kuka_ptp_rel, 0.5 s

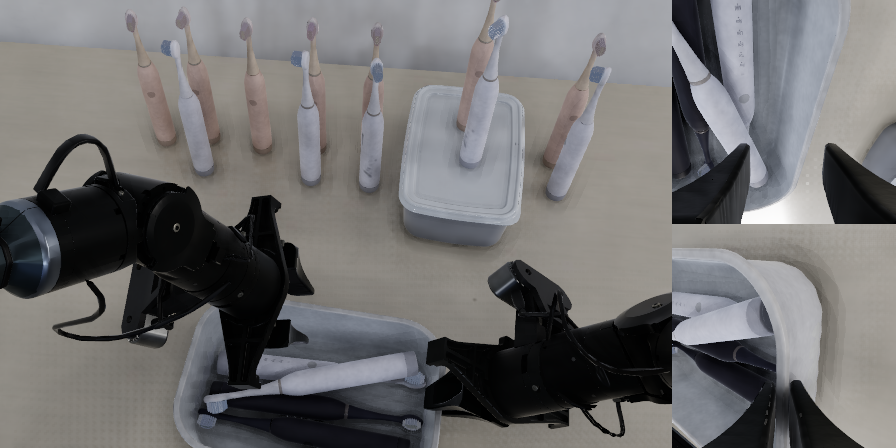R joints 11 98 -36 69 42 -43, 243 -116 66, 5 64 -77, -6 -77 -64, 7. L joints -36 102 -62 -24 33 -107, 296 27 112, 18 -40 -90, 98 1 20, 41. Camera -3 -40 727, 54 5 -84, 9 -100 0

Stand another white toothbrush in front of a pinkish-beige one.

R: GRIP(1.4)
L: PTP_REL {A1 -1.96, A2 4.09, A3 -3.48, A4 -3.23, A5 2.81, A6 -6.52}
L: GRIP(41.8)
